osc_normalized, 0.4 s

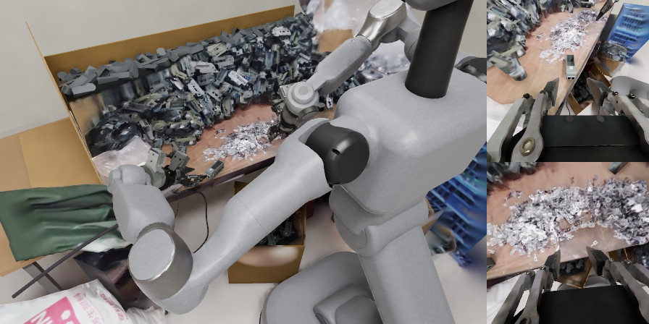R 431 15 67, 44 -6 -90, -13 -99 0, 51. L 406 342 74, 35 -73 -58, -90 -43 0, 52. Camera -291 553 853, 61 -34 -71, -48 -88 0

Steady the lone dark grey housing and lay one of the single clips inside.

[0.031, 0.128, -0.075, -0.013, -0.039, -0.171, 0.60, 0.026, -0.058, -0.108, -0.005, -0.001, 0.013, -0.13]
